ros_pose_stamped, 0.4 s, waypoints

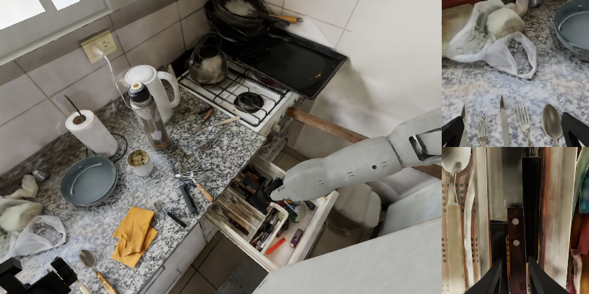R 303 -304 -123, 25 3 -97, 14 -99 0, 25. L 490 300 157, 79 9 -60, 1 -99 -14, 89. Base. Head -43 58. Camera 184 0 745, 40 -36 -84, -68 -73 0
right_pose: {position: {x: 0.3031, y: -0.3036, z: -0.1225}, orientation: {x: -0.990, y: -0.070, z: -0.125, w: 0.008}}
right_gripper: {position: 0.0248}
left_pose: {position: {x: 0.4905, y: 0.3003, z: 0.1571}, orientation: {x: -0.895, y: 0.030, z: -0.440, w: 0.066}}
left_gripper: {position: 0.0889}
base: {forward: 0.0000, left: 0.0000, turn_left: 0.000}
head: {pan: -0.757, tilt: 1.004}

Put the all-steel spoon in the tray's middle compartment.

right_pose: {position: {x: 0.3000, y: -0.2952, z: -0.1105}, orientation: {x: -0.990, y: -0.070, z: -0.125, w: 0.008}}
right_gripper: {position: 0.0259}
left_pose: {position: {x: 0.4907, y: 0.3009, z: 0.1576}, orientation: {x: -0.894, y: 0.032, z: -0.443, w: 0.065}}
